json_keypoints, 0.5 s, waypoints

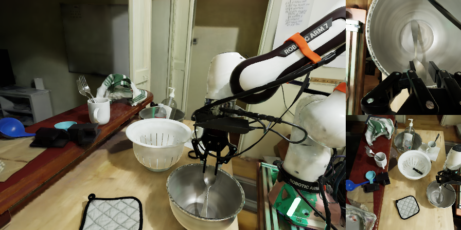R 275 161 130, -5 22 -97, 99 13 -2, 32. Camera 218 638 477, 35 -87 -35, -92 -40 6
{"arm": {"points": [280.3, 134.2, 247.4, 249.1, 157.2, 131.0, 300.3, 163.8, 130.0]}}

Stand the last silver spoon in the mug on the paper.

{"arm": {"points": [272.2, 155.5, 183.8, 242.5, 182.2, 67.8, 293.3, 189.2, 67.7]}}
